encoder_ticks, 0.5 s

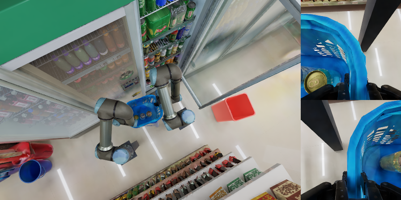R joints 79 -34 147 -188 -91 0, 246 -222 713, -25 5 -97, 18 98 0, 27. L joints 48 -38 136 -172 -102 -33, 276 170 715, -34 3 -94, 10 99 0, 24. Camera 49 18 2397, 18 -10 -98, -50 -87 0
2952,1662,3718,-95,1016,2053,27,2596,1611,3596,91,887,1668,24

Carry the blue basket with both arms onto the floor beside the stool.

3024,1651,3706,-72,1033,2118,0,2636,1619,3626,60,897,1701,0
